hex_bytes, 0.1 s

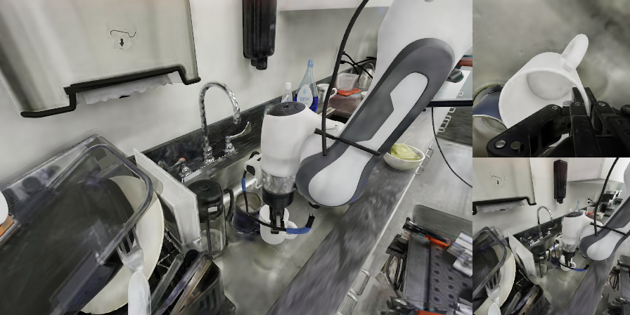R 86 493 417, 1 100 3, -8 3 -100, 7. Camera 453, -2 53 85, 100 4 0

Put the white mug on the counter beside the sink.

8038007FA800800800FFF
